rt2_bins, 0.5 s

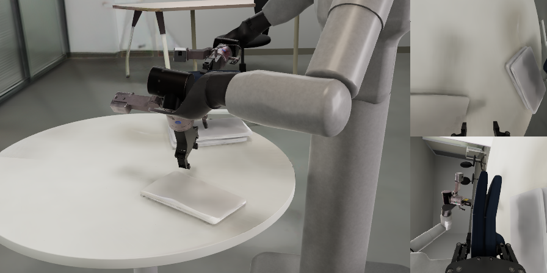R 384 -229 158, 13 98 -16, 8 -17 -98, 41. L 358 106 67, 0 -57 -82, -17 -81 56, 50. Camera 136 1137 545, 16 -91 -38, -98 -18 0

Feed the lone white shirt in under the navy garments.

0 128 128 128 128 128 128 255 135 173 121 153 130 103 110
